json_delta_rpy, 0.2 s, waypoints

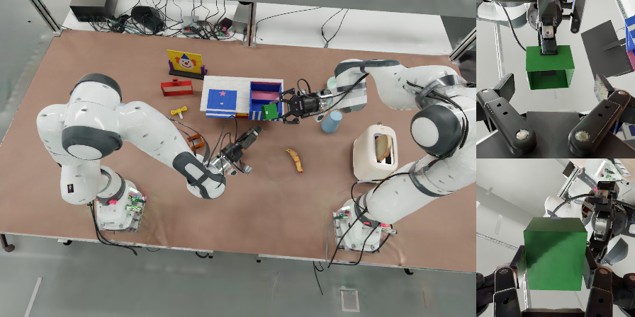R 303 -108 319, -29 96 -4, -78 -26 -56, 54. L 245 -53 288, 73 -64 24, 47 21 -86, 85. Camera -292 -4 1190, 40 2 -92, 8 -100 2

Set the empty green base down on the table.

{"right": {"position": {"x": 1.8, "y": -4.8, "z": -5.1}, "rotation": {"roll": 1.4, "pitch": 4.9, "yaw": -1.4}, "grip": 0.16}, "left": {"position": {"x": 11.1, "y": -11.3, "z": 4.5}, "rotation": {"roll": -3.5, "pitch": -0.6, "yaw": -1.9}}}
